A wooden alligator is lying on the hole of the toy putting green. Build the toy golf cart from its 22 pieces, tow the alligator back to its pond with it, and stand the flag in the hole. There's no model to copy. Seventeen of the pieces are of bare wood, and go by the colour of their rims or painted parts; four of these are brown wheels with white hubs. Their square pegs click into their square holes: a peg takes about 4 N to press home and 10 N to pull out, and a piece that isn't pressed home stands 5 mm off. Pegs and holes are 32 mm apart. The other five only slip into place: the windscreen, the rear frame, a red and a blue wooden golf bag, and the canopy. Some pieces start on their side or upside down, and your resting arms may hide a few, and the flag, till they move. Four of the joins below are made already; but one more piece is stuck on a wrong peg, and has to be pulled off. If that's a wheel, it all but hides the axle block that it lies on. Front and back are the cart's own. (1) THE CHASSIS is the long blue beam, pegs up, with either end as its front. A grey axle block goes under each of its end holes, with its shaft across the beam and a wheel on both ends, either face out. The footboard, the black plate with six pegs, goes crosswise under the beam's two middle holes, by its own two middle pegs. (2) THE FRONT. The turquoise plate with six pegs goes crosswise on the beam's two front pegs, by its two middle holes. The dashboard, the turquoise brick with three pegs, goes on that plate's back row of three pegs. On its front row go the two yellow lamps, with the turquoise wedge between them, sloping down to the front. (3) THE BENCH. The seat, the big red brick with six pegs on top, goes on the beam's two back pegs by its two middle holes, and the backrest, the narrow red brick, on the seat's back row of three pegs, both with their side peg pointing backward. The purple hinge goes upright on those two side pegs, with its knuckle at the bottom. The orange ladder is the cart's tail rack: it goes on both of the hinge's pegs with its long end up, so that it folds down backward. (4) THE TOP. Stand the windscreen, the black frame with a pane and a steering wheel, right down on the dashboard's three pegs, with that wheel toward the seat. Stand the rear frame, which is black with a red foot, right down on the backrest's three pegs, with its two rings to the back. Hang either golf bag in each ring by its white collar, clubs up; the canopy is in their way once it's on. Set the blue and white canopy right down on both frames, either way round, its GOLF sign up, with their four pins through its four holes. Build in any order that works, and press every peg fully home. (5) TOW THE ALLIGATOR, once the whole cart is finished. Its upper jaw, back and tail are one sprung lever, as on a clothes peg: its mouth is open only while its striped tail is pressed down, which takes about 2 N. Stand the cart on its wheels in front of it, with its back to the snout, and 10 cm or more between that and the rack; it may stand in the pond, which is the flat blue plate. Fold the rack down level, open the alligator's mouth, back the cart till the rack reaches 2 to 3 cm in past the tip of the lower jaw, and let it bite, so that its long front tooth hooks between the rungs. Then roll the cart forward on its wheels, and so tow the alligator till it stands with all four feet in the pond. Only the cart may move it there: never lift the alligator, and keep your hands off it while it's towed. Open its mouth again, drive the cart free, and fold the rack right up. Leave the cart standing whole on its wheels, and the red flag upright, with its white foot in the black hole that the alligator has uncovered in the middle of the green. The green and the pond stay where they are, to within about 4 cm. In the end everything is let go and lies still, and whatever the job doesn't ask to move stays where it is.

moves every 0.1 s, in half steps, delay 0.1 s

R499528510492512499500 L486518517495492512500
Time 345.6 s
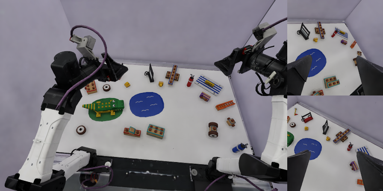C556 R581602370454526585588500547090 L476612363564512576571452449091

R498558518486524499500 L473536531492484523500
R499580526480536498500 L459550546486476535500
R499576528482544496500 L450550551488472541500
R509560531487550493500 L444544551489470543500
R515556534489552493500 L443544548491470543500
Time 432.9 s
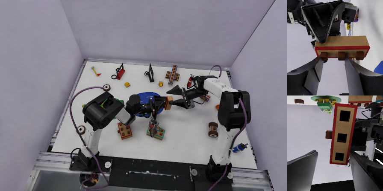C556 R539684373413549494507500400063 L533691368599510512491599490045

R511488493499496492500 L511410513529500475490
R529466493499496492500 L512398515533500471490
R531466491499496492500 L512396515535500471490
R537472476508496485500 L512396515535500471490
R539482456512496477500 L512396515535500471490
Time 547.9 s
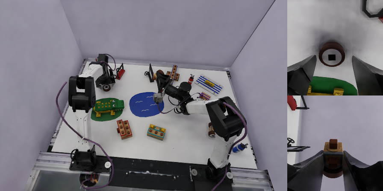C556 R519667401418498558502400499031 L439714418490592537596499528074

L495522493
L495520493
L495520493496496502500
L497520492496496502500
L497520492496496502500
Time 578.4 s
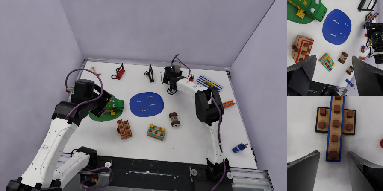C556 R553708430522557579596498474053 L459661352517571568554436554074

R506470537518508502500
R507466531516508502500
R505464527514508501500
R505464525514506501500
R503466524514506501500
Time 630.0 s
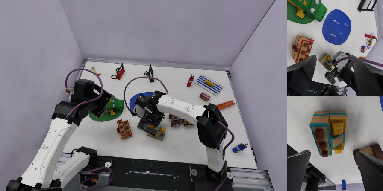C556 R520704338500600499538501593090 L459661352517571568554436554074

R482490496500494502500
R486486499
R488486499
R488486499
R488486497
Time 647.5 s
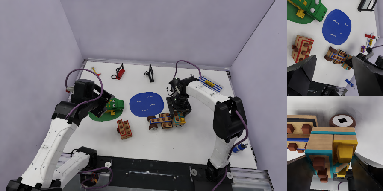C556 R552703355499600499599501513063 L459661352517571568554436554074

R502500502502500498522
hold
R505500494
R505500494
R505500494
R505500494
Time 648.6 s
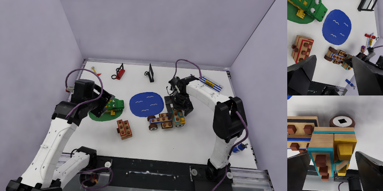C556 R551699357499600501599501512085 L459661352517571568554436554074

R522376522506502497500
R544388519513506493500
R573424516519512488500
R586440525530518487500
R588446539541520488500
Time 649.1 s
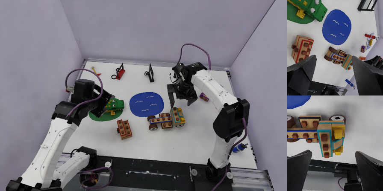C556 R556681364502599511600497507085 L459661352517571568554436554074

R586456545547520489500
R579472556551522489500
R576482566553522489500
R575490574558524488500
R574490578560526488500
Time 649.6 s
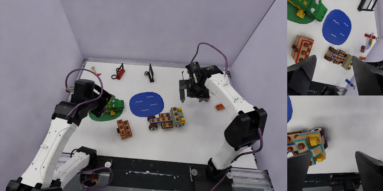C556 R571679369512594533599489493085 L459661352517571568554436554074

R574490580562528488500
R576490584563530491500
R575494586563532491500
R575496586565532491500
R573498586565534491500
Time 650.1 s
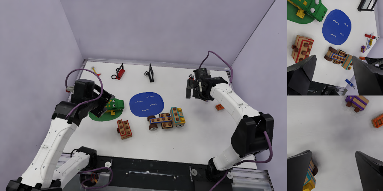C556 R584686378526582552596485475085 L459661352517571568554436554074

R573500586567536491500
R573500586567536491500
R575502586567536491500
R559494572555530494500
R557508568551528495500
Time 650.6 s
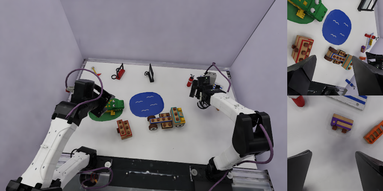C556 R595694388541563565589488456085 L459661352517571568554436554074

R554514562549528495500
R553518554547528495500
R550522545541524496500
R540510540536520498500
R534502538534518500500
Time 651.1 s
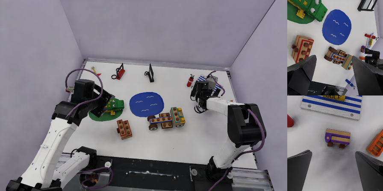C556 R602703394551551569583492445085 L459661352517571568554436554074

R531500531530516499500
R528500525526514499500
R526500517522512500500
R525498515520512500500
R523500514518510500500
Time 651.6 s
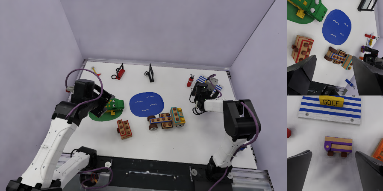C556 R604706397554545571580496441085 L459661352517571568554436554074

R523502512516510500500
R523504510516510500500
R521498506514510499500
R519494506512508499500
R517490506512508501500
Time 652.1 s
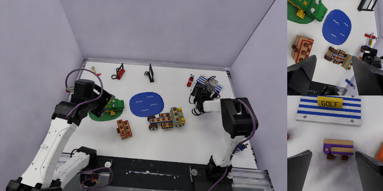C556 R605708398556542571579498439085 L459661352517571568554436554074

R516490504510506501500
R516490504510506501500
R516492504510506501500
R514492503508506501500
R508496501506504501500
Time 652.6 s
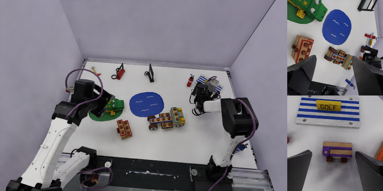C556 R607707399558540571578500437085 L459661352517571568554436554074

hold
hold
hold
hold
hold
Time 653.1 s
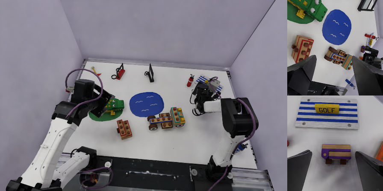C556 R607706399558539572577501436085 L459661352517571568554436554074

R506516503
R511528507
R515536508498502500500
R511526507
R505512513
R502502516
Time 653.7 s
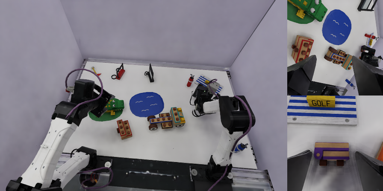C556 R610713399560541569576500435085 L459661352517571568554436554074

R502504518
R504506519
R502504518
R502502522506496499500
R500496522506496499500
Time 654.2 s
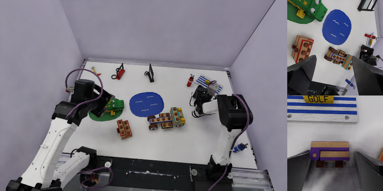C556 R611717399560540569575500434085 L459661352517571568554436554074

R498494520504496500500
R498494516
R497494514
R497494514
R497494514
R497494514
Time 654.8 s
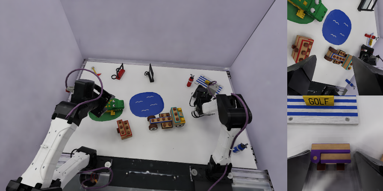C556 R611716400561539570575501434085 L459661352517571568554436554074

R495496510
R495500506
hold
hold
hold
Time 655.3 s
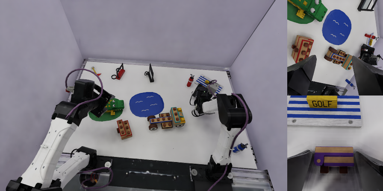C556 R611716401559539571576502435085 L459661352517571568554436554074

hold
hold
hold
R500498500500500498460
R500498500500500498460
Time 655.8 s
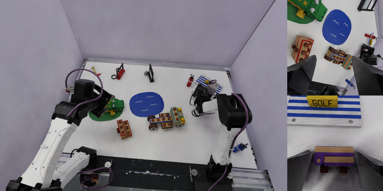C556 R611716401559539571576501436073 L459661352517571568554436554074

R500498500500500500460
R502498500502500500460
R502498500502500500460
R500498500502500500460
hold
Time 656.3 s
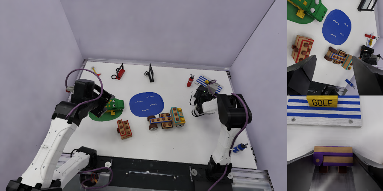C556 R611716401559540570577501436063 L459661352517571568554436554074

hold
R498470498498498500490
R499442494494494499490
R497440486482486496490
R496440481472476495490
R496454479464472494490
R493474475456468493490
R489488469452466493490
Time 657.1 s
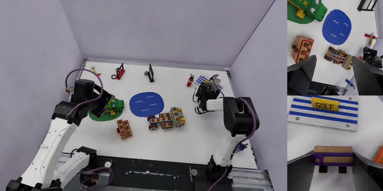C556 R611709399552548570583490445063 L459661352517571568554436554074

R488490465452464493490
R488486465452462493490
R490482465454462493490
R489480467454462495490
R490480465454464495490
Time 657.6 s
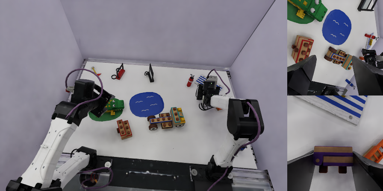C556 R609710394540566563591474468063 L459661352517571568554436554074

R490482463454464495490
R490484459454464493490
R490486457454464493490
R491486455452464493490
R493488455452464495490
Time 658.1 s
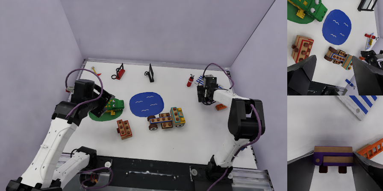C556 R608708390531579552594466495063 L459661352517571568554436554074

R493492453450464495490
R493504449448464495490
R492514445444464494490
R492518443442464494490
R492516443444464494490
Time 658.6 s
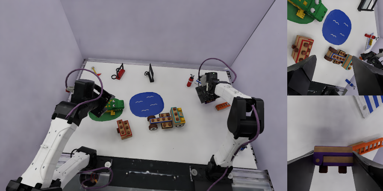C556 R608707386526589537591464523063 L459661352517571568554436554074

R492512443444466494490
R492508443444466494490
R490508443444464494490
R486508440444464494490
R486508438442462494490
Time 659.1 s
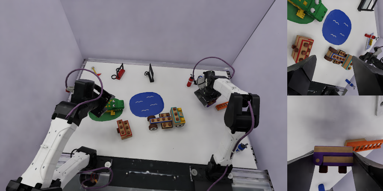C556 R608708381524595517582470548063 L459661352517571568554436554074

R486506438442462494490
R490506439442464494490
R492504439443464492490
R495502437443464490490
R496502437441464488490
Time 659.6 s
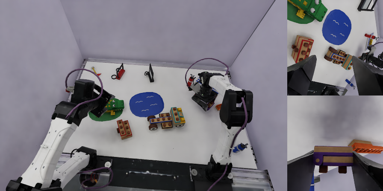C556 R606711377525597497570484570063 L459661352517571568554436554074

R498506443451470491490
R501510452461478492490
R504510458471486493490
R504508462477490494490
R502510464479490494490
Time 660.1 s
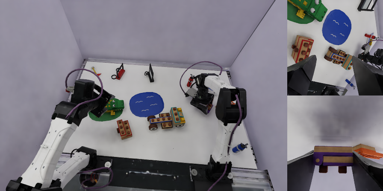C556 R605714373528595486560494579063 L459661352517571568554436554074

R502512464479492494490
R500516464477492494490
R500516462479494494490
R500510464481494494490
R500502466483494494490
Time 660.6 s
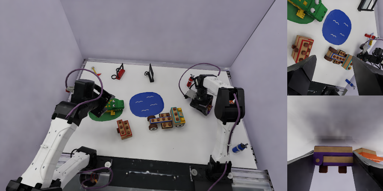C556 R605717373529594483559496581063 L459661352517571568554436554074

R499500468485496494490
R499500468485496494490
R499500468485496494490
R501500470484496496490
R501498474488498497490
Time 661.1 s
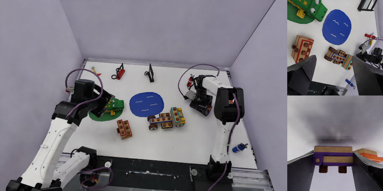C556 R605717371530593482557498582063 L459661352517571568554436554074

R502498480490500499490
R503498488494500499490
R501498494
hold
hold
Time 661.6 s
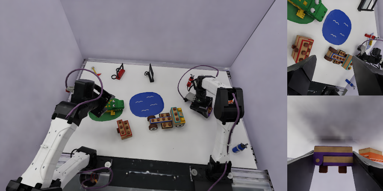C556 R605717368531592477557501582063 L459661352517571568554436554074

hold
R502506502
R504512504
R504512504
R504518504
R504520504
R503516506
R503512508506500501490
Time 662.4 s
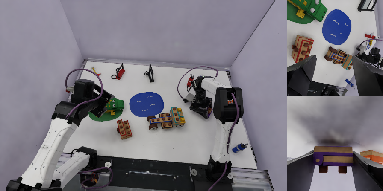C556 R605719367531592476556503583063 L459661352517571568554436554074

R503508512508502501490
R503506512508502501490
R503504512508502501490
R503504512506502501490
R503504510
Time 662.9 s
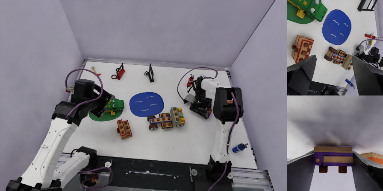C556 R605720368531592477556502583063 L459661352517571568554436554074

R501502506
R501500506
R499502506
R499502506
R499500506
R499500506
R499502506
R499500506
R500500504
R500500504
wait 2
R500500502502500500523 L490502499503510510500
R500500502502500500523 L480504500504518523500
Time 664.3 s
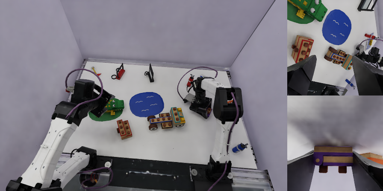C556 R605720368531592478556501583063 L459661352517571568555436554074

R498500502502500500522 L472504501507528533500
R498498496 L468504499506534539500
R490470499 L468504499506536543500
R481442504 L470500497508538543500
R482440502 L478496498505530533500
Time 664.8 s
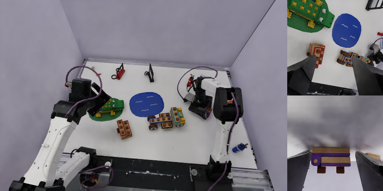C556 R605718371531593480556499583085 L453663353513572568574448542074

R488428497500512500500 L476496498505530533500
R491422487500524500500 L472496497506530535500
R499420486506536501500 L468498499506534539500
R507426489510546501500 L466500498508536543500
R512442479510550501500 L464498498507538545500
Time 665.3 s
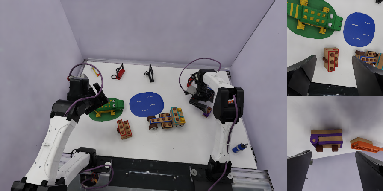C556 R604707375530594483565493576085 L448664353509573568589463527074

R518448480512554501500 L466498498507538545500
R516454482512554499500 L464498498507538545500
R513458487514554499500 L464498498507538545500
R511460489516554500500 L462498500509538545500
R511466489516556502500 L462500500509538545500
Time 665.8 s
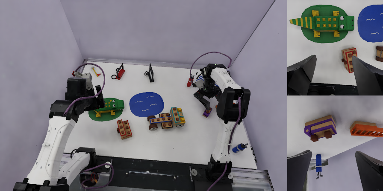C556 R610701375525595484585486551085 L442664353506572569599486505074

R511470489516556502500 L472500499507528533500
R513470493516556502500 L484504500504520521500
R511470495516554500500 L494504503503512510500
R511472495516554500500 L496504504501506506500
R511478495516554502500 L500504504
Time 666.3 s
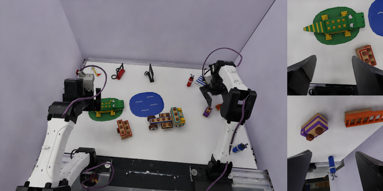C556 R614697376521597488596481520085 L439664352504572570600500494074

R511482495516556502500 L500502504
R512482497518556502500
R512482499520556500500
R512482503520554500500
R511480507522554500500
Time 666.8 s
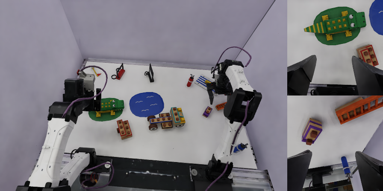C556 R618697375518598489597480488085 L439664353504571570600501493074

R513480511526554499500
R514478516528556497500
R516478518528556497500
R514478516530556497500
R515478514530556497500
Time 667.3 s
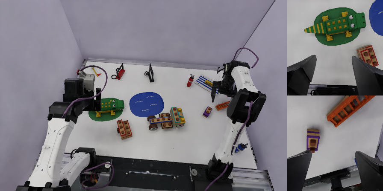C556 R622698376517598493588482456085 L439664353504571570600501493074

R515478512530556497500
R515478514530556497500
R516482516530554497500
R516486516530554497500
R516488516529556495500
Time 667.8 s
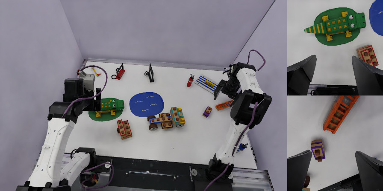C556 R626699377518598499569487429085 L439664353504571570600501493074

R518490516531556495500
R518490518531554495500
R514486516527540495500
R512484515523532494500
R508486515521526496500
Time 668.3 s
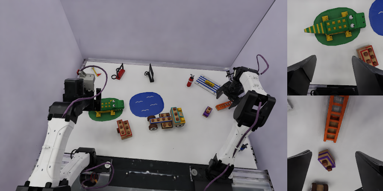C556 R630703378520598503547493412085 L439664353504571570600501493074

R507488511519522496500
R505490509517522496500
R507488509517520496500
R509486509517520496500
R507482507515516495500
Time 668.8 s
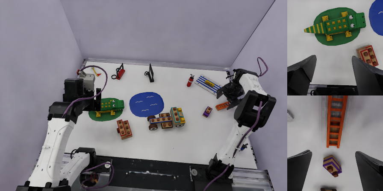C556 R630706379521598505538496407085 L439664353504571570600501493074

R505476507515512495500
R504472504513508495500
R502470504511504495500
R502470502511504495500
R502472502509504495500
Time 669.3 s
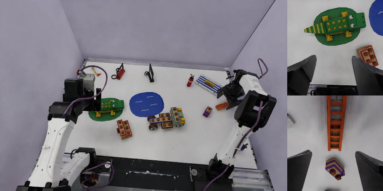C556 R631707380521598506534498406085 L439664353504571570600501493074

R502474502508502497500
R502482502506502497500
hold
R500506498
R500508498
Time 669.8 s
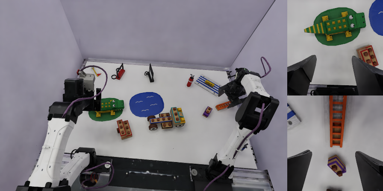C556 R631703380523597510533502406085 L439664353504571570600501493074

R500506500
R500506498
R500506498
R502506498
R502504498
R502504498
R500504500
R506528501498500500467
R510546501498500500467
R512560501498502500476
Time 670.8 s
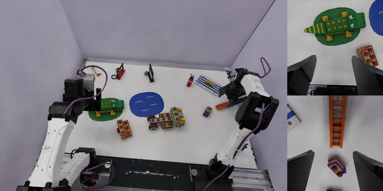C556 R631704380523597511533503406053 L439664353504571570600501493074

R512554501
R510552503
R508544505
R506542503
R504540502
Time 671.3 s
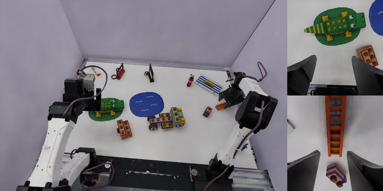C556 R632711380524597511532503405052 L439664353504571570600501493074

R504538500
R502536500
R502536498
R502536498
R502530498
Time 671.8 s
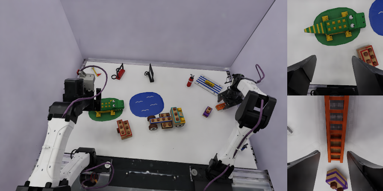C556 R633715381524596511532503405052 L439664353504571570600501493074

R502526498
R502520496
R500518496
R501518494
R501518494
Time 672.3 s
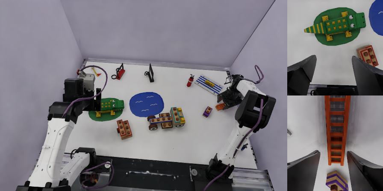C556 R633716381524596511532503405052 L439664353504571570600501493074

R501516494
R500512496
R500506498
hold
hold
